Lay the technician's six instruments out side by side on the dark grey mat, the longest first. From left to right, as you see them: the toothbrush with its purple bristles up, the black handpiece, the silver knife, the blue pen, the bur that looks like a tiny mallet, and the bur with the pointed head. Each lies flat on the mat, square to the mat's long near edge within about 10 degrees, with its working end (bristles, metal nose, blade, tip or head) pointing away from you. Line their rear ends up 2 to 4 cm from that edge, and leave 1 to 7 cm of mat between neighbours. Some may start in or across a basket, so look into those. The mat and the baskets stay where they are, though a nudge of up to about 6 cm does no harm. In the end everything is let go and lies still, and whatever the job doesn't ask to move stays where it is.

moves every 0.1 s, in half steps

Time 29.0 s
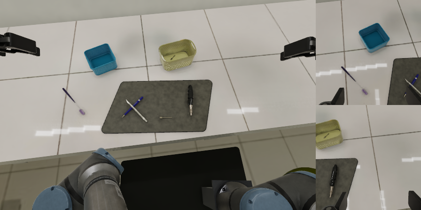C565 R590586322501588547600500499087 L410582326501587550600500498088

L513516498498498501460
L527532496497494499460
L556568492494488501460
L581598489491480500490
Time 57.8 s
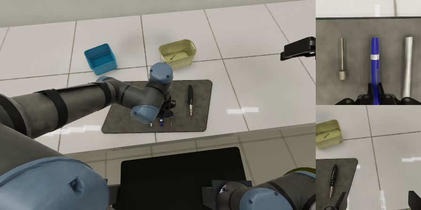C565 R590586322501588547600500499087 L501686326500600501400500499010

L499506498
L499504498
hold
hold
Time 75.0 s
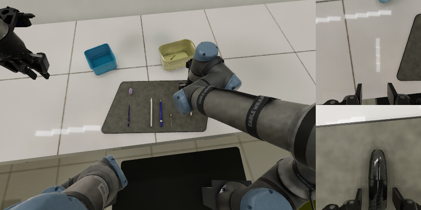C565 R539684346500600500600500493048 L400613328500600499600500501040

R501510506
R500504504
R502502504
hold
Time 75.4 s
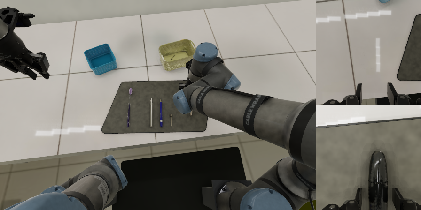C565 R539685347500600500600500493048 L400613328500600500600500501040

hold
hold
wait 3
R498500501500502500460
R498500501500502500460
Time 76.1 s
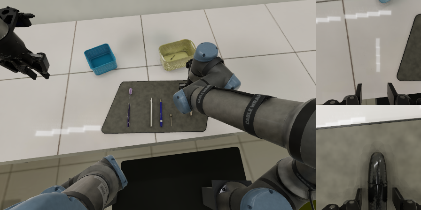C565 R539685347500600500600500493048 L400613328500600500600500501040

R499500503500502500460
hold
R499500503499500498464
R499500503499500498471
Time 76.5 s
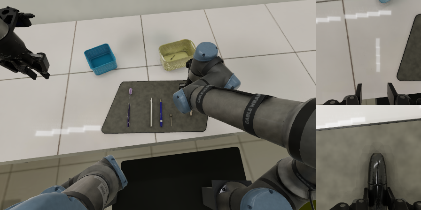C565 R539685347500600500600500492028 L400613329500600500600500501040

R501482502500500500471
R501466502500500500471
R500448500
R500436500
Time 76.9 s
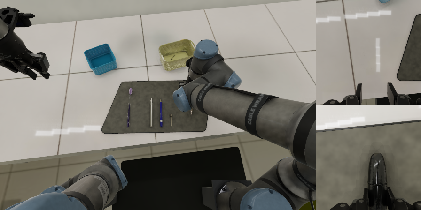C565 R539682347500600500600500492028 L400613329500600500600500501040

R500446500
R500462500
R500476500
R500488500
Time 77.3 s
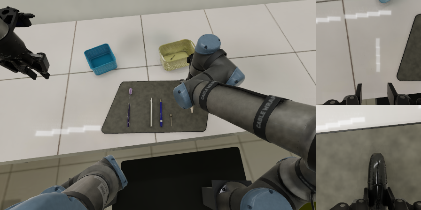C565 R539677347500600500600500492028 L400613328500600500600500501040

R501492502
R501496502
hold
hold
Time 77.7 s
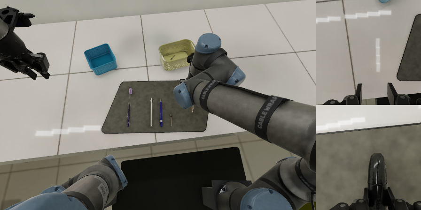C565 R539676347500600500600500492028 L400613328500600500600500501040

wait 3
R494484496
R487466495500498500490
R461458484500470500490
R436454474500440500490
R416464466500408500490
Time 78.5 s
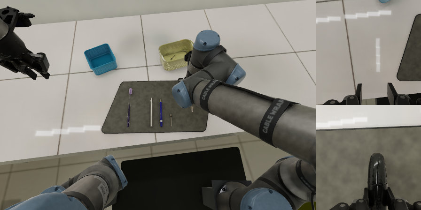C565 R536672346500600500600500503028 L400613328500600500600500501040

R405472462500386500490
R403482461500372500490
R403490461500364500490
R407496461500360500490
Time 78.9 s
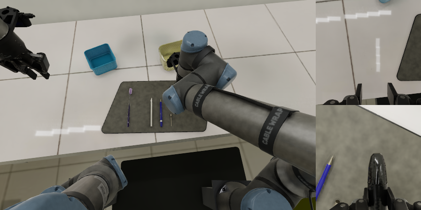C565 R524669342500600500586500551028 L400613329500600500600500501040

R410498462500360500490
R413500465500358500490
R416500466500358500490
R418502465499358498490
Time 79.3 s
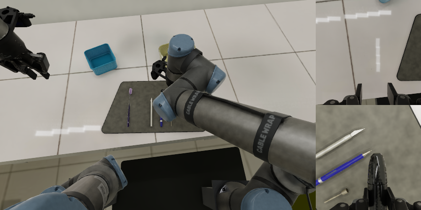C565 R514669338499600500543500591028 L400613328500600500600500501040

R421504466499358498490
R421504466499358498490
R421504466500358500490
R419504467500358500490
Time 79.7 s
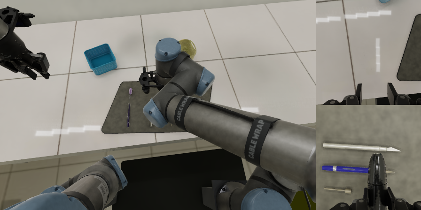C565 R504669334500600500484500599028 L400613328500600500600500501040

R419504467500358500490
R416506466500358500490
R413506465500358500490
R408512463500358500490
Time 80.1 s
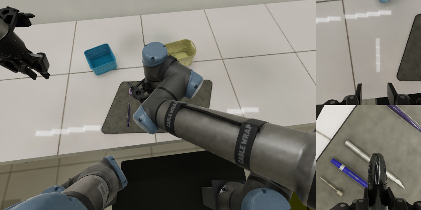C565 R494669330499600500431500573028 L400613328500600500600500501040

R404516460500358500490
R402530459500362500490
R402542459500368500490
R416562466500400500490
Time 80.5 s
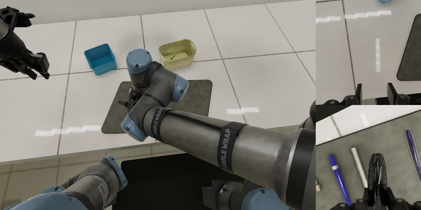C565 R483672325499600500403500524028 L400613328500600500600500501040

R432580471500428500490
R454580480500458500490
R471574486500476500490
R486558489499488498490
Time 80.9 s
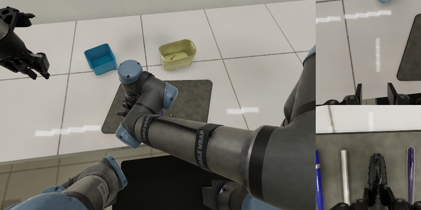C565 R476680323499600500400499501028 L400613329500600500600500501040

R495542494
R497526495
R500518496
R501512497
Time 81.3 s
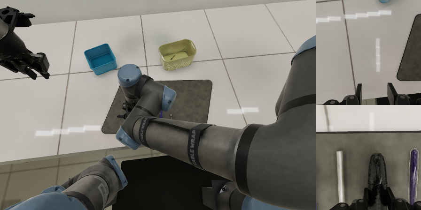C565 R476684323499600500400499499028 L400613329500600500600500501040

R501508497
R501506497
R501506497
R501504497
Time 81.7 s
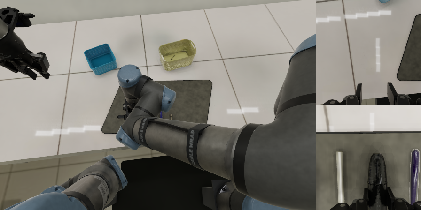C565 R476685322500600499400500499028 L400613329500600500600500501040

hold
hold
hold
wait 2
R500498500500500500518
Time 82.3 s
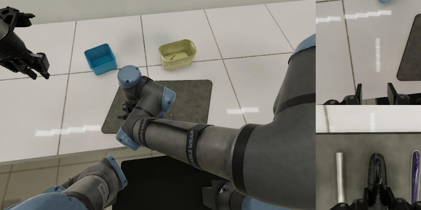C565 R476685322500600499400500499028 L400613329500600500600500501040

R500496500500500500518
R500496500500500500518
R500496500500500500518
R501474502501500502517
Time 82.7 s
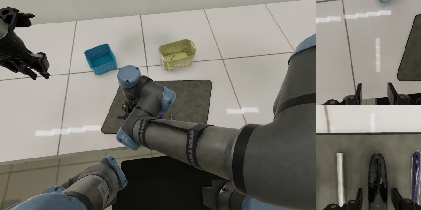C565 R476685322500600499400500499046 L400613329500600500600500501040

R499454503
R512418528501502502500
R523390551
R548392597501508502500
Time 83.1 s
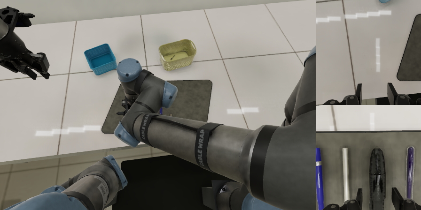C565 R477677325500600499400500499046 L400613329500600500600500501040

R567400636501510502500
R583424669501514502500
R595444687500516504500
R600460698500518504500
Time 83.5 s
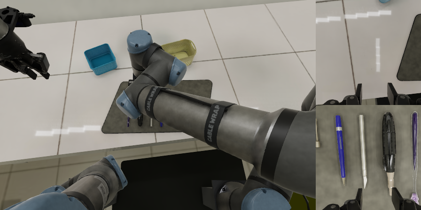C565 R486666343499600500400499504046 L400613329500600500600500501040

R606472704500520504500
R606476706500520504500
R607478708500522504500
R607480708500522504500
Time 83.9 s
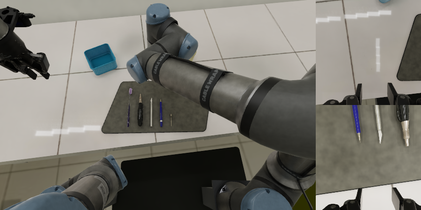C565 R498662368497600500401497513046 L400613329500600500600500501040

R607480708500522504500
R607480708500520504500
R608480710500520504500
R605488703500516504500
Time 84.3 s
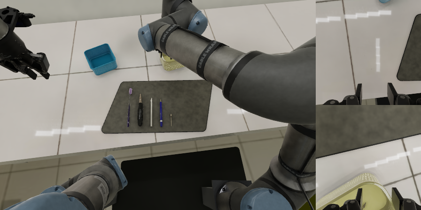C565 R510659393495600501402495522046 L400613329500600500600500501040

R601494695500514504500
R582512656502510504500
R562528621501508502500
R540530576
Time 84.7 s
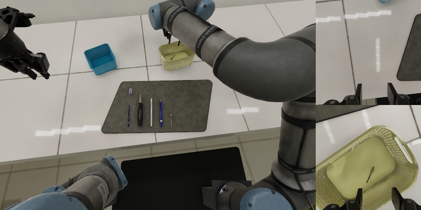C565 R520659413493600502404493526046 L400613329500600500600500501040

R524526544
R513518522
R508512512
R505508506
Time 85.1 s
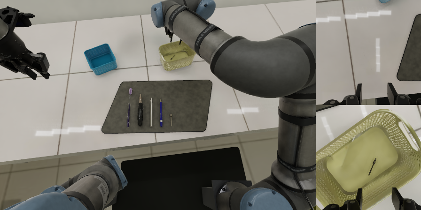C565 R522661417493600502404493527046 L400613329500600500600500501040

R502506504
R501506502
R501504502
hold
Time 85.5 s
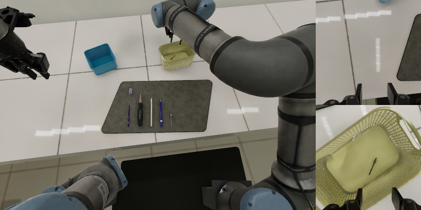C565 R523662417493600502404493527046 L400613329500600500600500501040

hold
hold
hold
R493506481500500500476
R489514465500500500476
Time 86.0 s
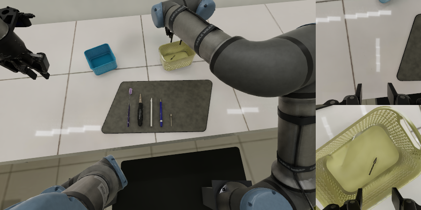C565 R523663417493600501404493527046 L400613329500600500600500501040

R483556457500502500476
R477590453
R480612463500502500489
R481624476
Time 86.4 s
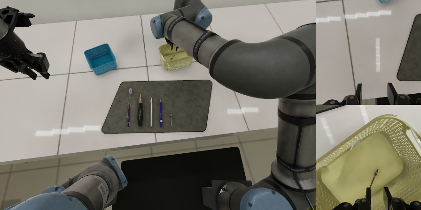C565 R520672412493600502404493528022 L400613329500600500600500501040

R486610485
R491596491
R493566495
R496544496
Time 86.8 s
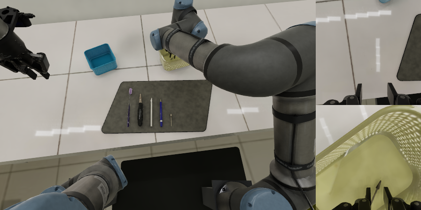C565 R519683411493600501404493528022 L400613329500600500600500501040

R496526497
R496516497
R498510496
R499506498
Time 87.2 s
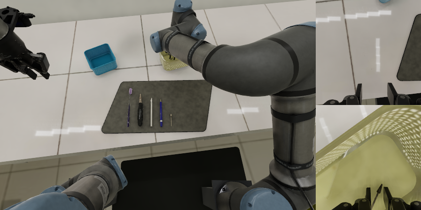C565 R519685411493600501404493528022 L400613329500600500600500501040

R499504498
hold
hold
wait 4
R499500498500500500477
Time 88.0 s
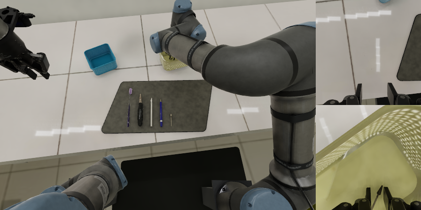C565 R519686411493600501404493528022 L400613329500600500600500501040

R499500498500500500477
R499498498500500500477
R499498498
R498498496501500502490
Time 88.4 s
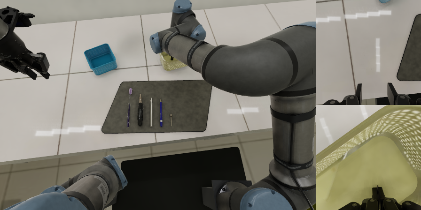C565 R519686410494600501404493528005 L400613329500600500600500501040

R498498496501500502495
R500482496501500502495
R501468497500500500495
R504436498
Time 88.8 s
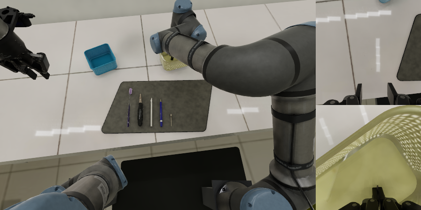C565 R519685410493600501404493528005 L400613329500600500600500501040

R506406499
R507382501
R509368500
R509380500
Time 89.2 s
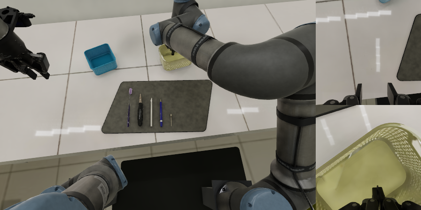C565 R519673409493600501404493528005 L400613329500600500600500501040

R509396500
R507428501
R505452502
R504472503
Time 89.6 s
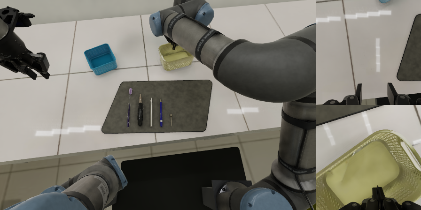C565 R520664409493600501404493528005 L400613329500600500600500501040

R504482503
R504488503
R504492503
R502494504
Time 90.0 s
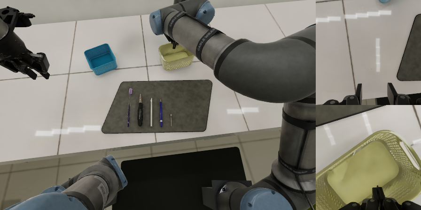C565 R520663409493600501404493528005 L400613329500600500600500501040

R502496504
hold
hold
hold
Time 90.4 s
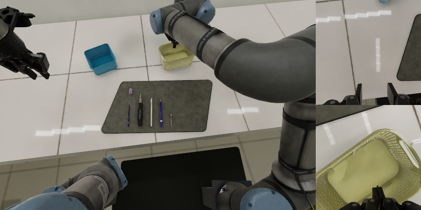C565 R520662410493600502404493528005 L400613329500600500600500501040

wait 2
R501490488500504500495
R502478477500506500495
R504480436500532500495
R505486397499556498495
R506498368499586498495
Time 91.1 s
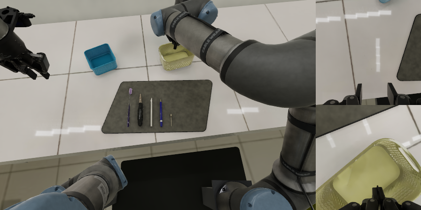C565 R521660404494600502408493539005 L400613329500600500600500501040

R507510347499608498495
R508518344499622498495
R508522344497630499495
R507524352497634499495
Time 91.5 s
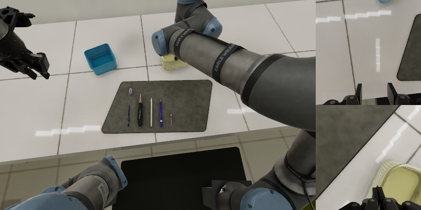C565 R522661385496600504437494577005 L400613329500600500600500501040

R507524356497636499495
R507524360497638499495
R507524365497638499495
R506524368496638500495
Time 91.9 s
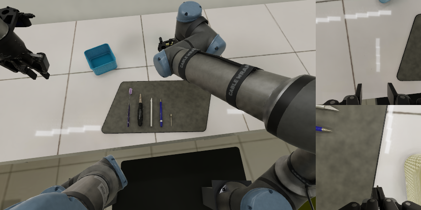C565 R523664369499600504489496599005 L400613329500600500600500501040

R506524368496638500495
R506524368496638500495
R506524368496638500495
R506524363496638502495
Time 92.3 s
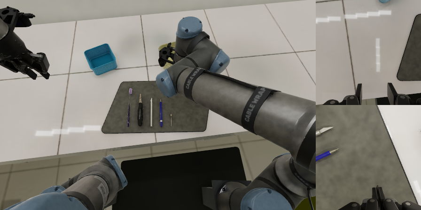C565 R523666353501600502546497589005 L400613329500600500600500501040

R507526360496638502495
R507528352499636503495
R507532347499636503495
R506544345499630503495
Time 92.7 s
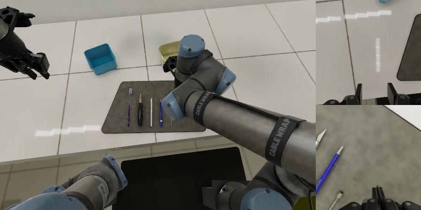C565 R524669336501600501587498549005 L400613329500600500600500501040

R506556345499624503495
R507572369499596503495
R506584394498570501495
R506580430498542501495
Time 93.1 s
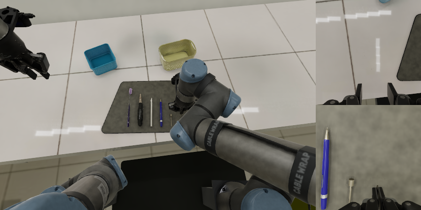C565 R525677320500600501600499509005 L400613329500600500600500501040

R503572456498522501495
R503554474500512500495
R502538486
R501524493
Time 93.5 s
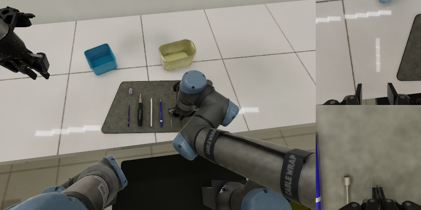C565 R525684316500600501600500501005 L400613329500600500600500501040

R500514496
R501508497
R501506497
R501504497
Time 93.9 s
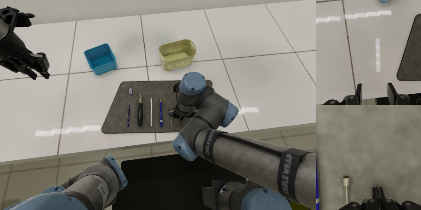C565 R525685316500600501600500501005 L400613329500600500600500501040

R501504497
hold
hold
hold
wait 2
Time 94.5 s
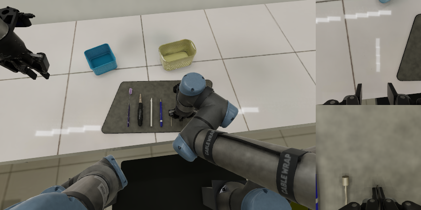C565 R525685316500600501600500501005 L400613329500600500600500501040

R500498500500500500540
R500498500500500500540
R500496500500500500540
R500496500500500500540
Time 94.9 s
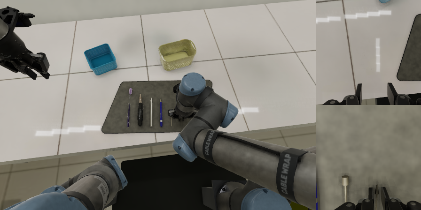C565 R525685315501600500600499501023 L400613329500600500600500501040

R498480501500500500540
R498464501500500500529
R490428503500500500515
R482398504500500500515
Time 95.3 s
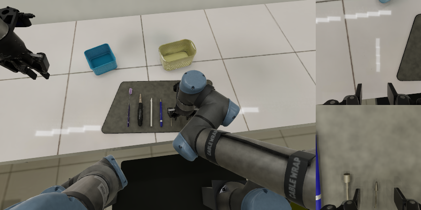C565 R525681315501600500600499501055 L400613329500600500600500501040

R462368510500500500507
R443346515
R419336520
R402334522
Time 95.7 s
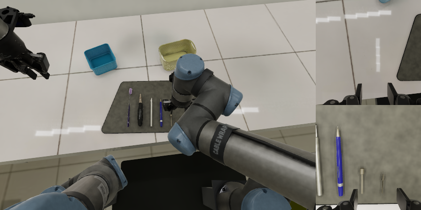C565 R519664317501600500600499501060 L400613329500600500600500501041

R387336525
R379338526
R379350526
R385362524
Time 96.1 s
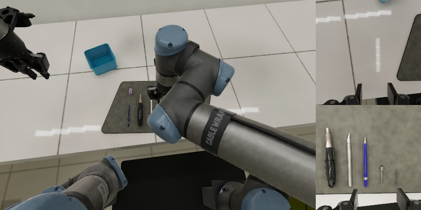C565 R505645320501600500600499501060 L400613329500600500600500501041

R403388521
R421410517
R447440510
R468464507
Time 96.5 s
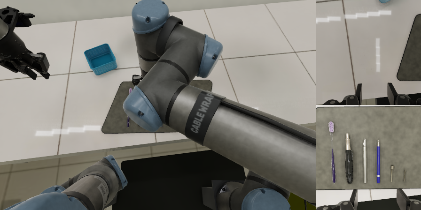C565 R495633322501600500600499501060 L400613329500600500600500501041

R482482504
R490492503
R494498501
hold
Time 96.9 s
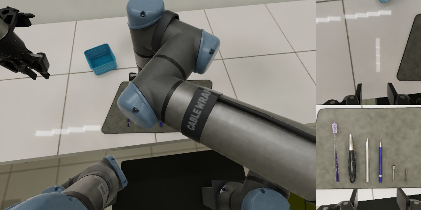C565 R493631323501600500600499501060 L400613329500600500600500501041

hold
hold
hold
hold
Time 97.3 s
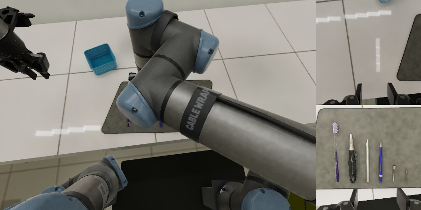C565 R493631323501600500600499501060 L400613329500600500600500501041

hold
hold
hold
hold
